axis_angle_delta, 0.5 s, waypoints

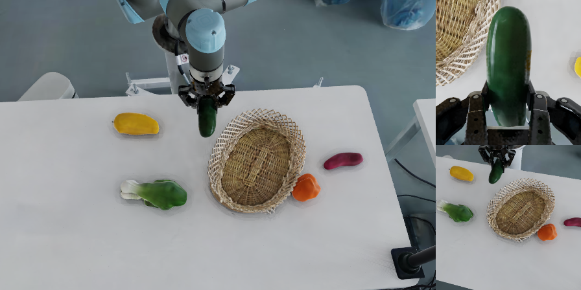R 347 243 120, 0 0 -100, 45 -89 0, 43. Camera 838 490 981, -42 -18 -89, -42 91 1

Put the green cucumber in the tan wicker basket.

position: 5.2 17.4 -0.9; rotation: 0.00 0.00 -1.00 19.2; gripper: 2.0
